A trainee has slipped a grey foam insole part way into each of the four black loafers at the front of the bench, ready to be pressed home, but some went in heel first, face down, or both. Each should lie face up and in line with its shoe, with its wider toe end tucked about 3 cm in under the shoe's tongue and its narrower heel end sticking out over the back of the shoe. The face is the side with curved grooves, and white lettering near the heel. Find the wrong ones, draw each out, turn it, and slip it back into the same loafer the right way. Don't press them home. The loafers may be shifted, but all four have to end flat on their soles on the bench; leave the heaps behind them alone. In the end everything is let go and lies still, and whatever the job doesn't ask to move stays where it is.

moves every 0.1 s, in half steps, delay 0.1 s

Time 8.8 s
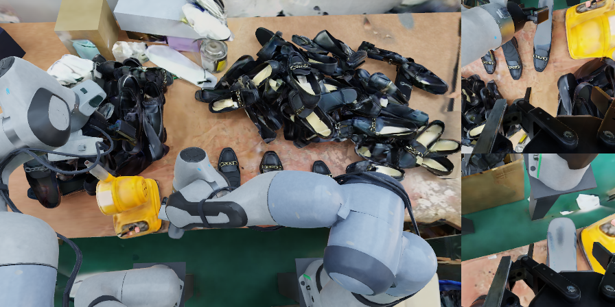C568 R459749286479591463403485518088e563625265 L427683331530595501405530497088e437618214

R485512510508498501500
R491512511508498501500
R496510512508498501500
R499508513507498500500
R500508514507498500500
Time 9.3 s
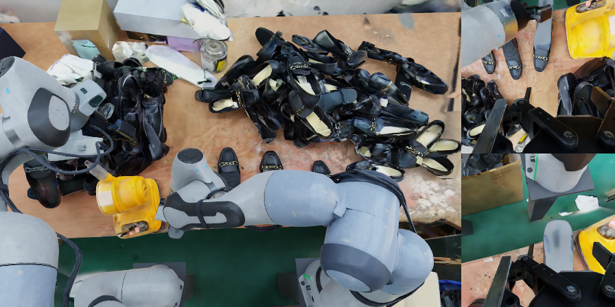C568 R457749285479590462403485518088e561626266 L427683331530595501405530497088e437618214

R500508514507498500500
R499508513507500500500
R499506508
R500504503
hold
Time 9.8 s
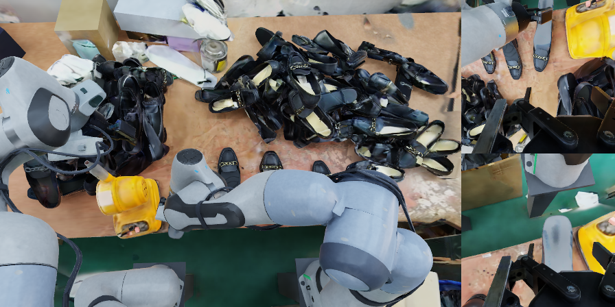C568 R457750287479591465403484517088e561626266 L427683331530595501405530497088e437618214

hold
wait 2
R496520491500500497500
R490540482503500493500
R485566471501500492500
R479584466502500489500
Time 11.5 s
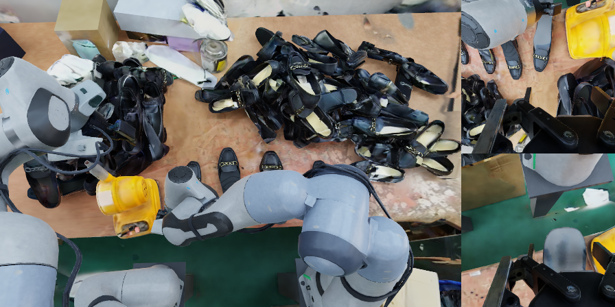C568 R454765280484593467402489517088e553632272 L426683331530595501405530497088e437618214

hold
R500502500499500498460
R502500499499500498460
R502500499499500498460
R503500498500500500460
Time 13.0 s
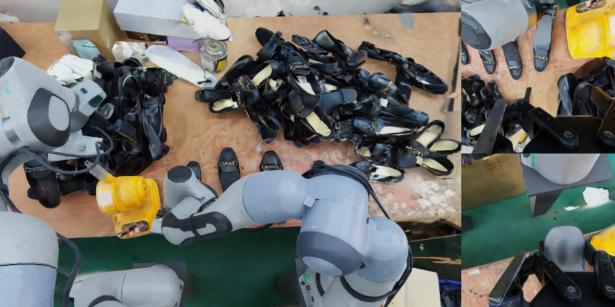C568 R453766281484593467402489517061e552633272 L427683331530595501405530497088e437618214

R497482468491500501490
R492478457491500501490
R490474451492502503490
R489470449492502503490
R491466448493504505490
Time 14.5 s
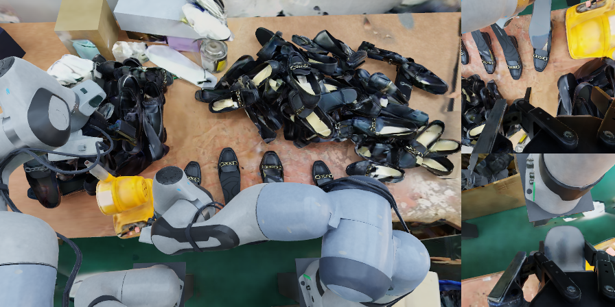C568 R451746271485592463402490514061e559626263 L426683331530595501405530497088e436618214

R506484501498506501490
R504484502498506501490
R504484502498506501490
R504484502498506501490
R504484502498506501490
R504486502
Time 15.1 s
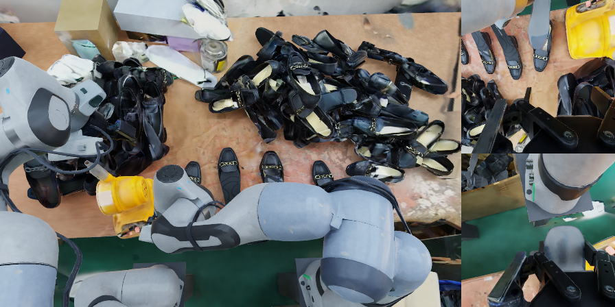C568 R451746271485591462402490516061e559625262 L426683331530595501405530497088e436618214

R504490499
R505496497
R505502497
R505506497
R503506498
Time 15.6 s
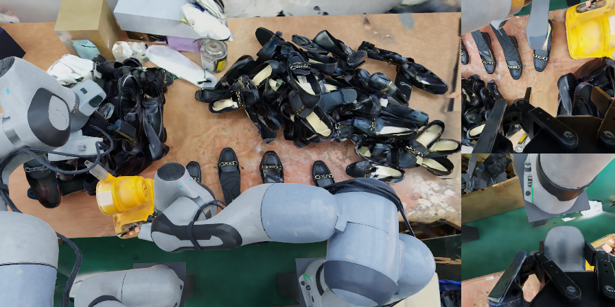C568 R452743271484591462402490517061e560625261 L426683331530595501405530497088e436618214

R500504497
hold
hold
hold
hold
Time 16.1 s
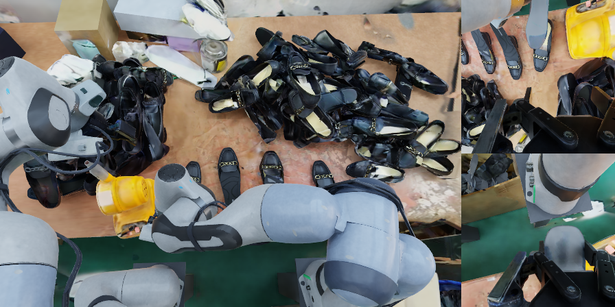C568 R452744271484591462402490517061e560625261 L426683331530595501405530497088e436618214

hold
hold
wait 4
R511482505500502510490 L526506499497498492500
R520464511499504520490 L549510497494498485500
R534442518501502529490 L577518495492496474500
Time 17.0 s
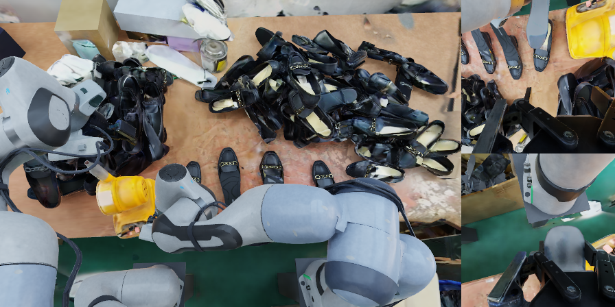C568 R451743271481590462403488519061e562624260 L427683331531595501405531497088e436618215

R548428523504502534490 L595524490490496468500
R552428522505502531490 L593526486489496466500
R556430522506502533490 L595526482489496466500
R560434519507502534490 L597524481489494464500
R560438519505502535490 L598524483489494464500
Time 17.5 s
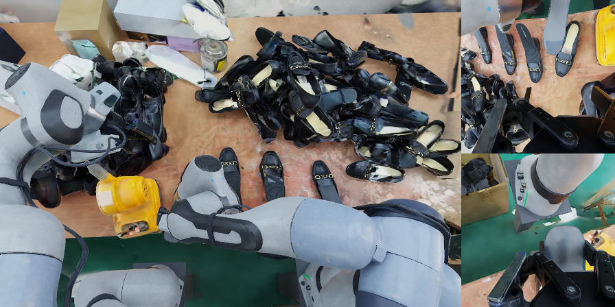C568 R457732275461584462408469525061e572618248 L443686331547588497412547493088e435618216

R568440524505502535490 L598524483489494464500
R573440527502500535490 L599526485489494464500
R572440526501500536490 L597526489490494465500
R577444527499500537490 L597526489490494465500
R579446526500500539490 L598526490489494464500
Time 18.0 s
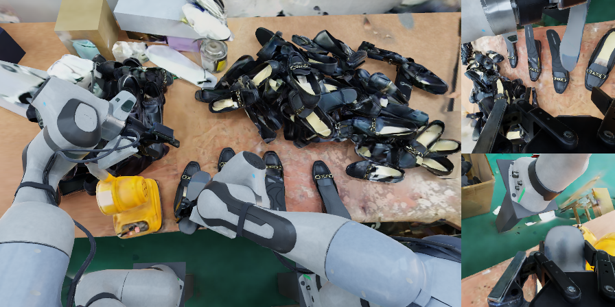C568 R469724281442574466418450529061e583616234 L461690329565576493424564488088e434617218

R580450524500498539490 L595526490489492464500
R582452526500498539490 L592526492490492465500
R582454526500500539490 L591526490490494465500
R581454529500500542490 L591524490493494466500
R556460517500498532490 L565520491496496473500
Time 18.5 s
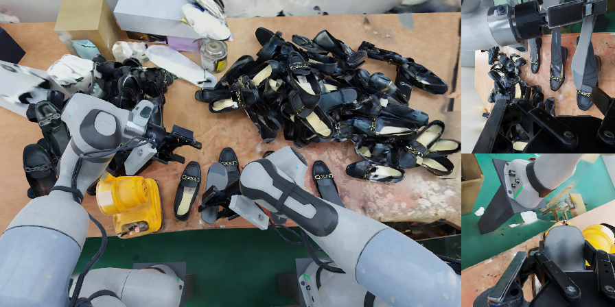C568 R485719288427560468432434532061e591617226 L479694328579560490439577479088e433617221

R556460517500498532490 L563522493499496474500
R556458522501498533490 L569520494499496471500
R567456526502500538490 L580522493497496468500
R552460522501500533490 L563522493499498474500
R558460523501502533490 L564526494499498474500
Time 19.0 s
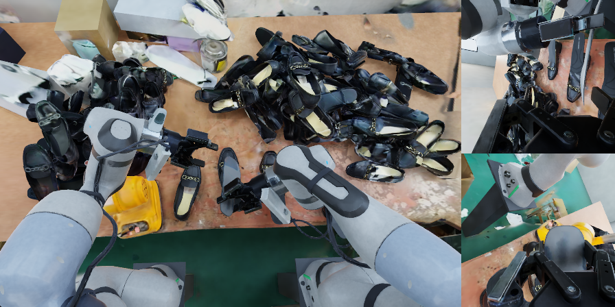C568 R498716294417547470445424534061e594617224 L492696327588545490454584473088e433616225

R562458525502500535490 L570524495498496472500
R572456530502502538490 L580524496497494468500
R559464525502500530490 L561524494498496477500
R564470526502498528490 L565526491498496477500
R568474528503496529490 L569524494499494474500
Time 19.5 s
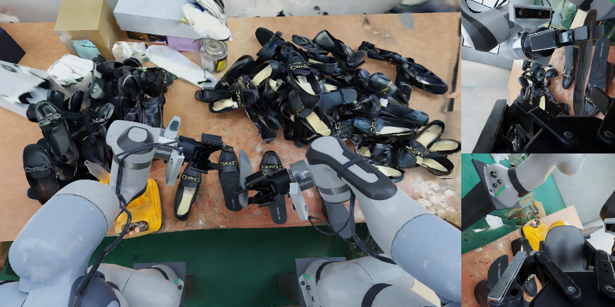C568 R510710300408530475462415536061e596617225 L505699327595530489468589468088e434616232

R578474536501498533490 L582524492497494468500
R563486531501498526490 L562522491498496477500
R568490538499498527490 L564522490497496475500
R571492538499496527490 L565516491498496472500
R577488544499496530490 L569512491498496470500
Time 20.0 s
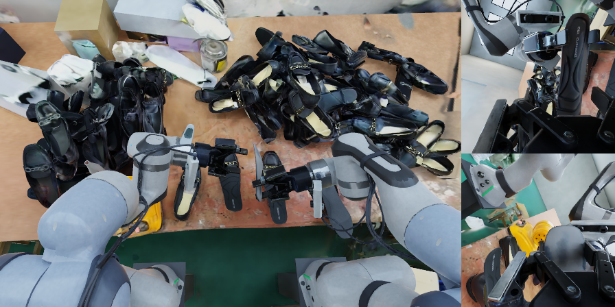C568 R521705304403514478479409537061e597616230 L518703327598516492482591464088e437616241

R570492544500496524490 L556514490499498474500
R564496543500496522490 L545514491500498478500
R555500537501494519490 L534508496501496480500
R552500532501492516490 L528502498502496482500
R548502530502492513490 L526498499504496485500
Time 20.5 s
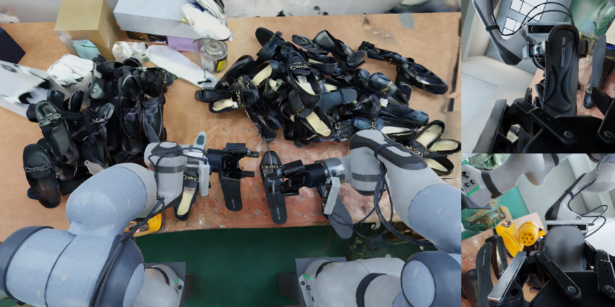C568 R532702309402499481494407537061e597616240 L528706325600504492493591460088e441617249

R544504525501492512490 L522498500504498488500
R539504521501492509490 L519496499504498488500
R533506516502492506490 L513494501505498489500
R532506514502492506490 L510494500505498489500
R532506514502494506490 L507494500505496489500
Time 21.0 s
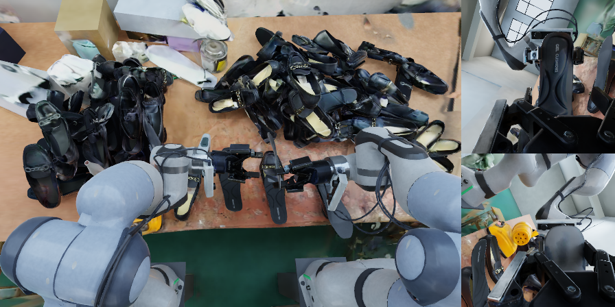C568 R536701312402492482500407538061e597616248 L531707325600500493497591459088e443618252

R535504515502494506490 L507494500506496491500
R535506515502494506490 L508496497504498492500
R528508512501492504490 L505496497504498492500
R524510510501492502490 L503494498504498492500
R520512508501492502490 L503494498504498492500
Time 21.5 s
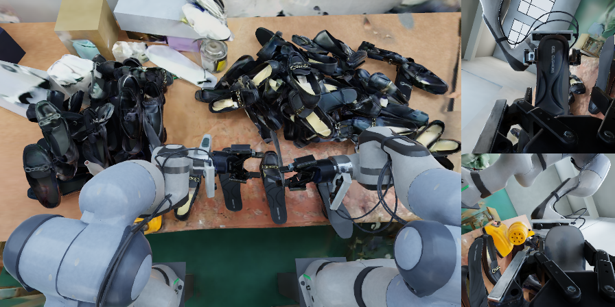C568 R539700313402489483504407538061e597616250 L532707325600499493498591459088e443618253

R519512506503492500490 L502492499505498494500
R518510505503492500490 L502496499505498494500
R518510505503492500490
R515510507500492500490
R510510508 L494500499
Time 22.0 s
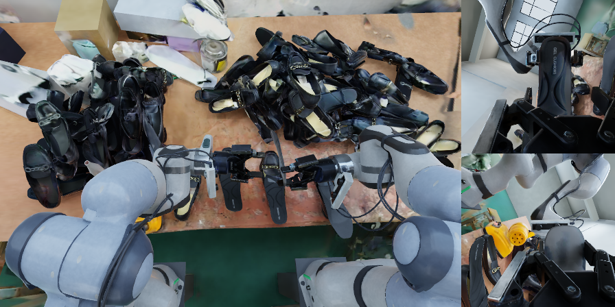C568 R540700313402489481503407537061e597617252 L533706325600496493501592461088e444618254

R503510505 L494500499
R498506501 L496498498
R496502498 L498498497
R494496495 L499500496
R494494495 L499498496
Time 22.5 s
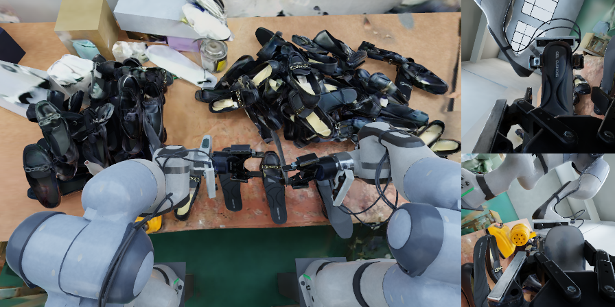C568 R541702315403489479503407538061e597618257 L532706325600496494501592461088e444618254

R497494495
R498494497
R500494497
R500494497
R500494497
R499494498
R498494497
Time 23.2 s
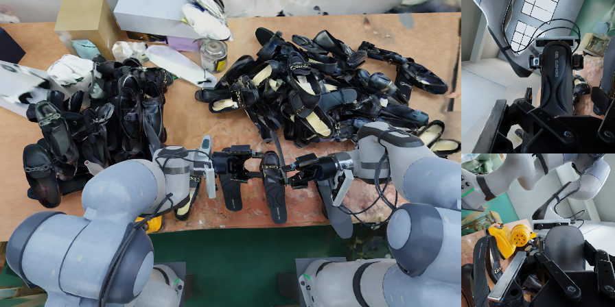C568 R541702314403489479503407537061e597618257 L532706325600496494501592461088e444618254

R498496497
R498498497
R498502497
R498504497
R499504498
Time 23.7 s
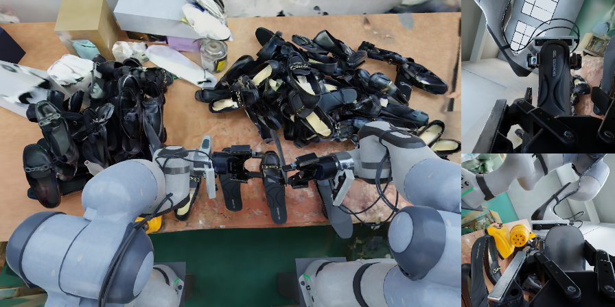C568 R541701314403489478503407536061e597617256 L532706325600496494501592461088e444618254

hold
hold
hold
hold
hold
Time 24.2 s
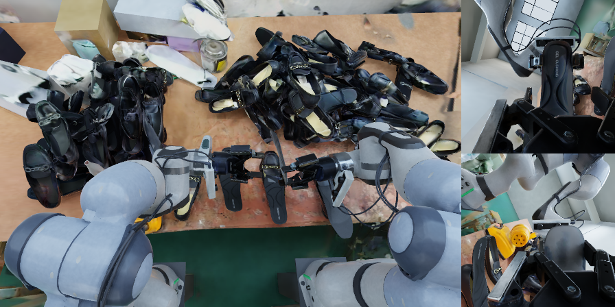C568 R541702314403489479502407537061e597617256 L532706325600496494502592461088e443618254

hold
hold
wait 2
L523502501498498501500
L547504501497496502500
L575506499498494504500
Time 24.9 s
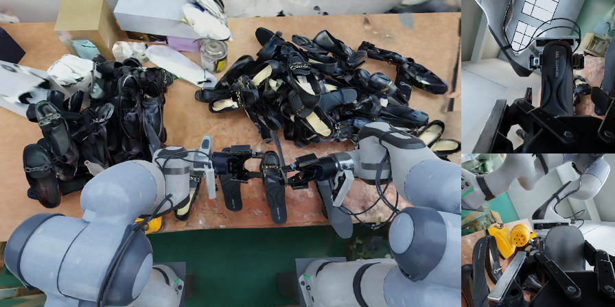C568 R541702314403489479502407537061e597617255 L533705325600495494502592461088e444618254

L596510494496494505500
L581508494499496506500
L568506499
L553504507
L540504511
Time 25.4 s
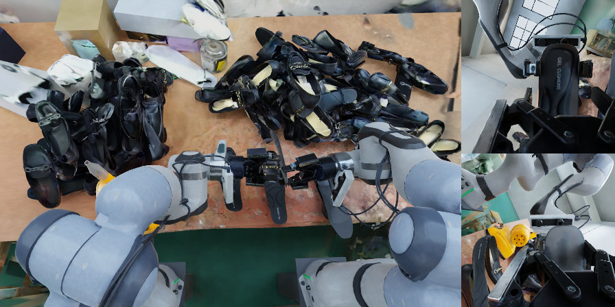C568 R541702314403489479502407537061e597617255 L545706323600496498502591460088e446618253

L532506512
L524508510
L520510511
L518510512
L517510510
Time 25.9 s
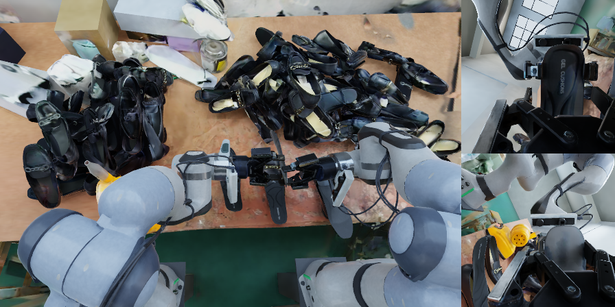C568 R541702314403489479502407537061e597617255 L548705323600496498502592460088e447618252

L517510510
L516510509
L513512508498500501460
L507512507497500500460
L505510507497500500460
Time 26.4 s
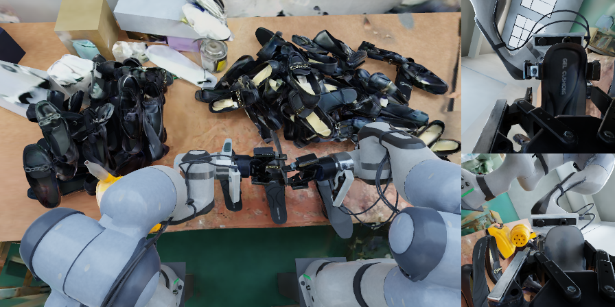C568 R541702314403489479502407537061e597617255 L550705324600498498502592461080e447618253

L501506504497500500460
L500502503500500500460
R498498497 L498502501500500500460
R498498497 L498502501500500500460
R498498497
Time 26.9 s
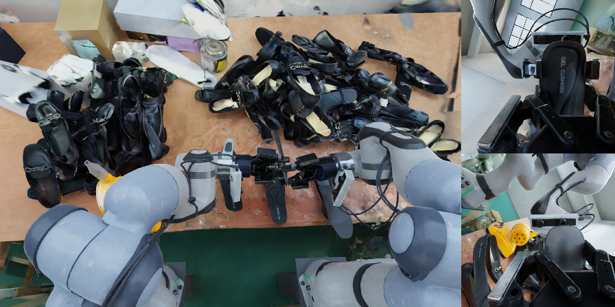C568 R541702314403490479502407537061e597617255 L550706324600498498501592460064e448618254

R498498497
R498498497
R498498497
R498498497501500502528
R498498497501500502528
R498498497501500502528
R499498498501500502522
R501500502501502502509 L497494500
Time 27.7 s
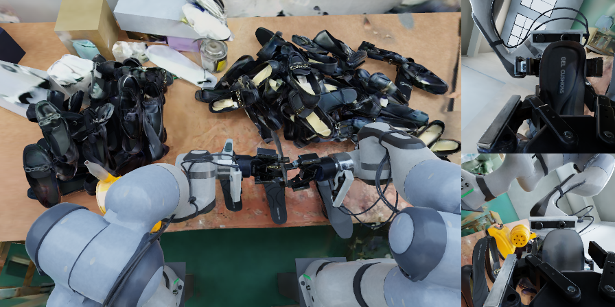C568 R541701313403489478502407538089e597617255 L550708325600498498501591459064e449619255

R503500505 L499490498
R503502505 L498488497
R503502505 L497490495
R503502505 L497492495
R504502502 L495492493
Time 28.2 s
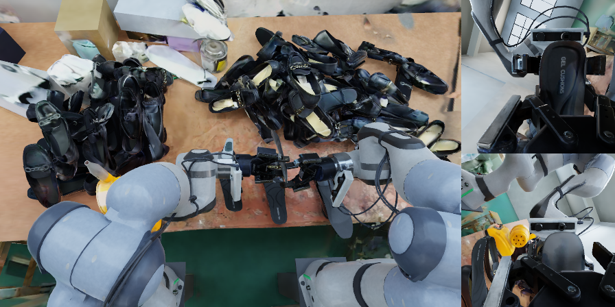C568 R540701314403488479503407537088e597617255 L550707325600498498501591460064e449619255

R504502502 L495492493
R504502502 L495492493
R527506508500500497500 L474494494500504503490
R550508512502500496500 L451494493499508508490
R563514517505500489500 L424502482498514518490
R570520520507496485500 L407506475496518525490
R560522519506494484500 L411506470494518526490
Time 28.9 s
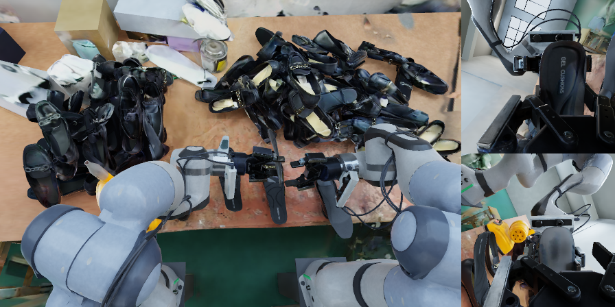C568 R546702316402490482503407536088e598617255 L545708325600503494495592462064e447618254

R522532521510492476500 L411508460493518529490
R489542522512492468500 L414514450493520532490
R472546519513490466500 L425516452492518530490
R450544515517488461500 L424518453493518532490
R435538516519490457500 L420520451492520535490
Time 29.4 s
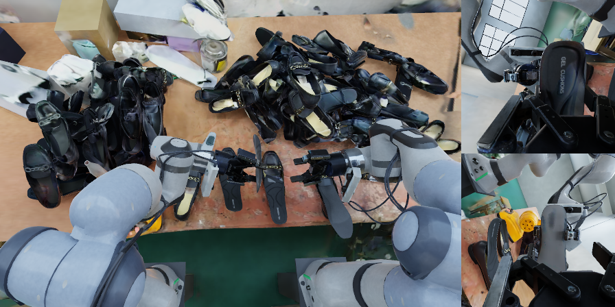C568 R548707320401503484492405531088e598617254 L529711319596520480474589464064e441616247

R437532515519492460500 L426518457493518532490
R431528516517494459500 L421518457494518533490
R428528519516498460500 L417518455494518533490
R434524517514500464500 L424514458495516531490
R430526515514502464500 L421514457494518533490
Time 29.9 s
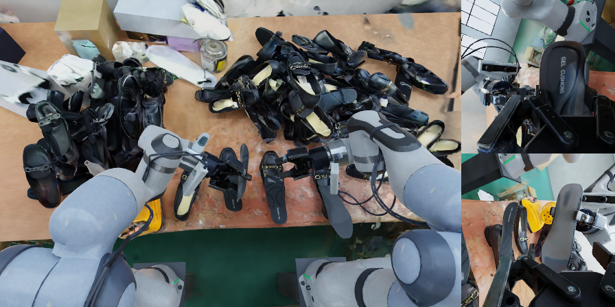C568 R537715324406528482469407518088e596616248 L515716311586538467452582468064e438616241

R428528516515502463500 L417514455495518535490
R433526515515502465500 L425514459496516532490
R428526516516502464500 L421512460496516532490
R427528517516502464500 L417514458495518535490
R434524517516502467500 L425512462496516532490
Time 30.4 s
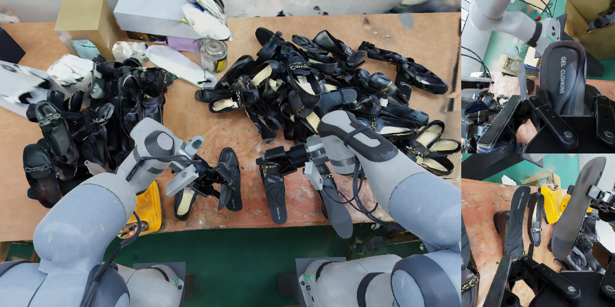C568 R526722328414550487449414510088e593616242 L502720303572553455434571476064e436616236

R429524518516500467500 L420512463497516534490
R426524520518502466500 L418514462496518537490
R430518522515502470500 L424512465497516534490
R431514524514500471500 L423512466497516534490
R436510523512500475500 L419512464498518536490
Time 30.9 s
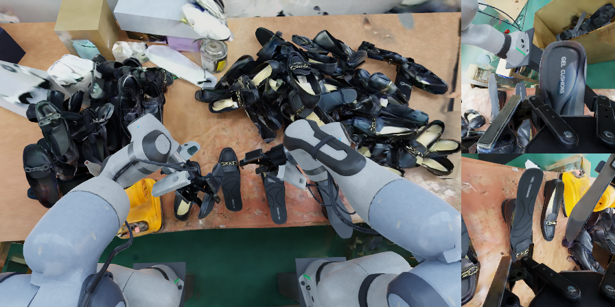C568 R515729330427568494432427502088e590615241 L487724296554564446419556485064e436616233

R447510525511498478500 L426512467500516534490
R456510521507498483500 L423512463499518537490
R465510520505496487500 L419514461500518539490
R471510518502496489500 L428514463501516536490
R474510518500496493500 L424516461501518536490
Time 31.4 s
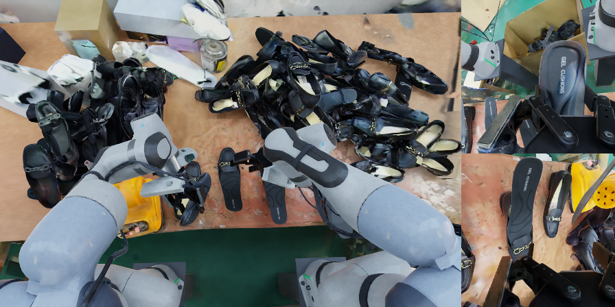C568 R510729331433574499426433499088e588616240 L473727289533571438408540497064e435616230

R475508517500496493500 L418516460502518538490
R475508517498496494500 L425514462502516535490
R474506516498496494500 L423520463502518538490
R474506516499496496500 L420528463503522542490
R478506513 L438522470504518537490
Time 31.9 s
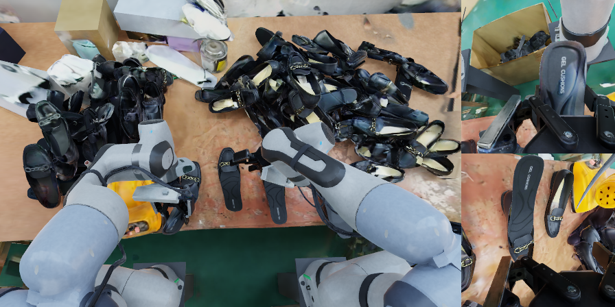C568 R509730332434576499424434499088e588616241 L459731282510575434403522510064e436616228

R484506509 L451538478505520538490
R493506505 L458554485506522540490
L470572499507524541490
L484578509506522537490
R503494498 L494572516503516529490
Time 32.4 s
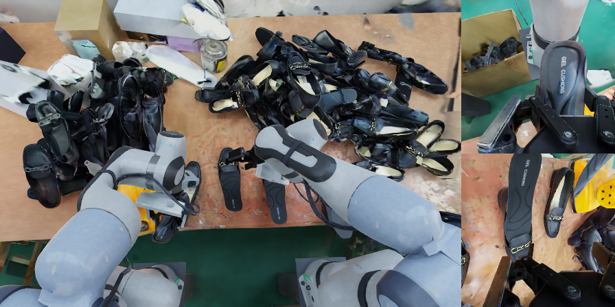C568 R506731334436576498424436498088e586616245 L450738277485575435403501524064e438616228

R503494498 L500564524500512522490
R505494497 L503556529500508517490
R505494497 L503548532502506513490
R505494497 L507540534501504512490
R505494497 L507532534502502510490
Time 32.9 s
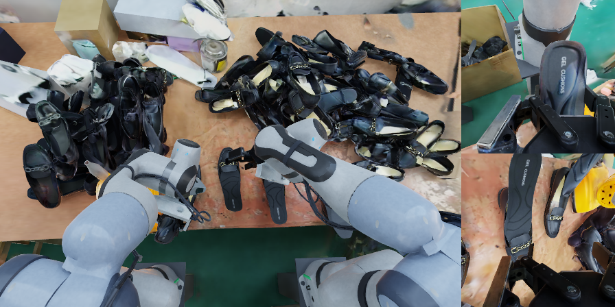C568 R506731334436576498424436498088e586616245 L449747277474573436405492530064e441616237

R505494497 L508528533503502508490
R505494497 L508528533503502508490
R505494497 L508528533505502507490
R505496497 L506528530503502508490
R504498495 L507526527503502508490
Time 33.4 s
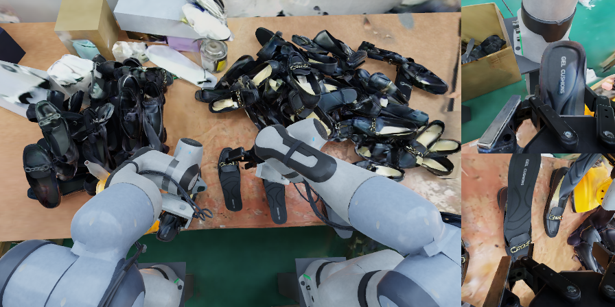C568 R506731334435576498424435498088e586616245 L450750280473572436405492531064e442616242

R504502495 L506522525503502508490
R504504495 L506520523505502507490
R504504495 L506518523505502507490
R503502498 L505518521505500507490
L507516520503500508490
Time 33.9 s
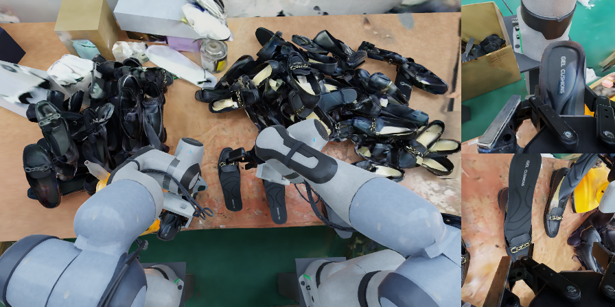C568 R507731333436576498424435498088e586616244 L450751281473572437405491531064e443616244

L506514515
L505510511
L503506508
hold
hold
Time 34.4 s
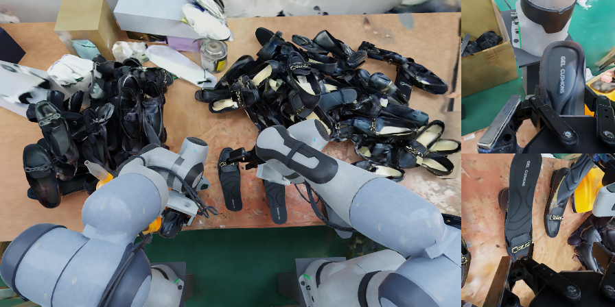C568 R507731333436576498424435498088e586616244 L451753283470572437406488531064e444617248

L498498497
L498498497
L498498497
L497496495497500500490
L495494496496500501490
L496496501492500503490
L496498505491500504490
L498504514493500505490
L500512522495500503490
L503520525500500503490
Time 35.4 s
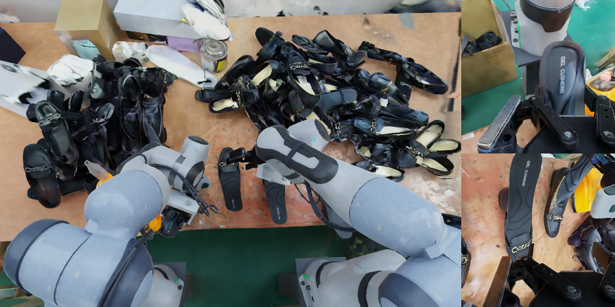C568 R507731333436576498424435498088e586616244 L451754284469571437406487532064e444617250

L503528525504500499490
L502524520
L503524518507498500490
L501520516509498499490
L501522516510498498490
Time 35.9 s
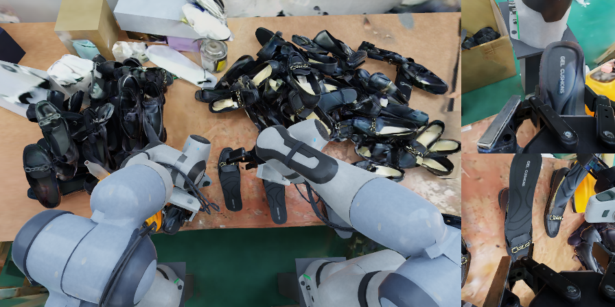C568 R507731333435576498424435498088e586616244 L452757287469573439406486532064e445618254

L500518510508500497490
L497518507509500499490
L497518507509500499490
L496516505509498499490
L497512502506498498490
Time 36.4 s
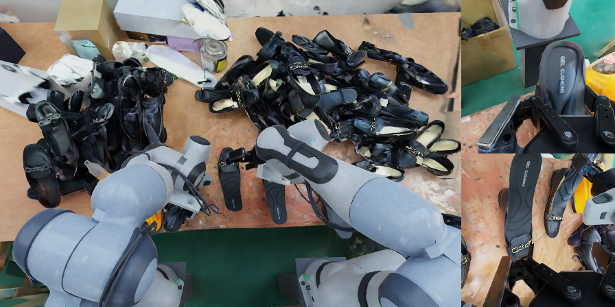C568 R507731333435576498424435498088e586616244 L452760290470576443406486531064e445618254

L496510501
L496506501
L494506499
L494504499
L494504499
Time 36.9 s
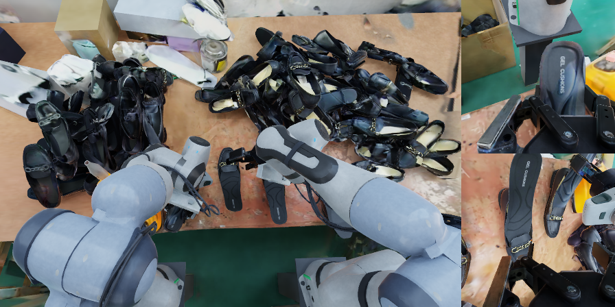C568 R507731333435576498424435498088e586616244 L453761290470577444406486531064e445618254

L494504499
L494502499
L494500499
L494500499
L496498501
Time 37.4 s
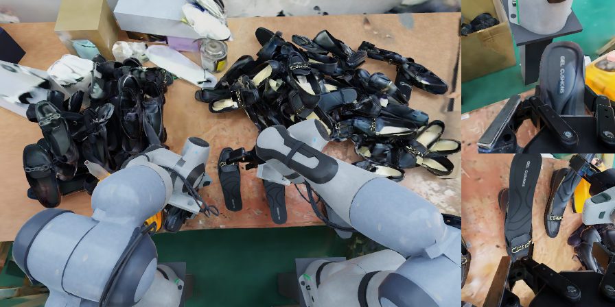C568 R507731333435576498424435498088e586616244 L452762290471578444406486530064e445618254

hold
hold
hold
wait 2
L502498499500502500525
L502498499500500500525
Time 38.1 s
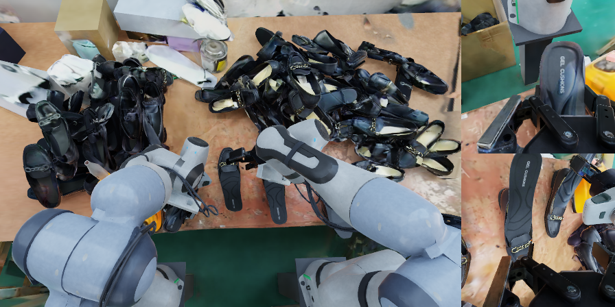C568 R507731333435576498424435498088e586616244 L452762290471578444406486530064e445618254

L502498499500500500525
L502498499500500500519
L502498499500500500506
hold
hold
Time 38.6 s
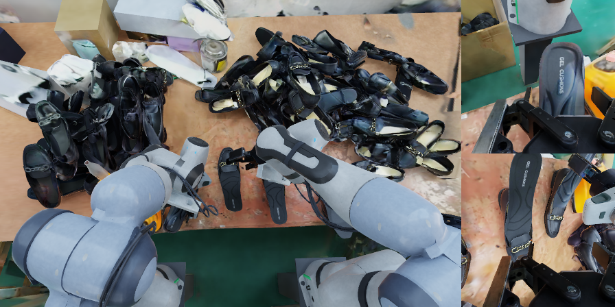C568 R507731333435576498424435498088e587616244 L452762290471578444406486530088e445618254

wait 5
R524498500500500497500 L509478513
R550496502 L517460527
R579494501 L532440539
R601496495501500494500 L545428547
R610496489500500493500 L554428545502500499500
R611498484500498493500 L574442533502496496500
R607496482500498493500 L590456520504492495500
